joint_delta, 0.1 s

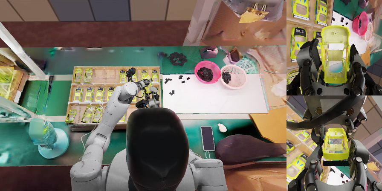R joints -80 -78 54 -98 -129 18 13, 504 -30 247, 95 27 12, 11 -69 71, 55. L joints 47 -85 -60 -88 27 46 -50, 558 -23 244, 56 -53 -63, 12 -71 70, 58. Camera 29 29 1281, 39 -2 -92, -3 -100 1

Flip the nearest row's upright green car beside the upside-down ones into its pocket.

R501499499501499500500516 L500499500500501502500459
